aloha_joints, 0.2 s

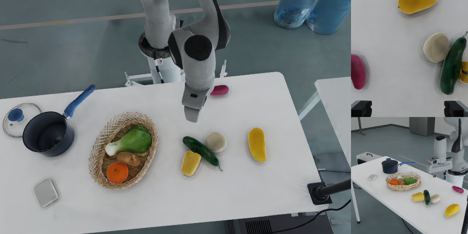R joints -2 11 37 -135 -3 144 -4, 419 298 173, -4 7 -100, 100 -9 -4, 77. Camera 836 356 895, -42 -16 -89, -26 96 -5
[-0.041, 0.186, 0.638, -2.352, -0.061, 2.511, -0.062, 0.99]

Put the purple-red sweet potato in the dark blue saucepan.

[0.051, 0.034, 0.714, -2.582, 0.071, 2.625, 0.031, 1.00]
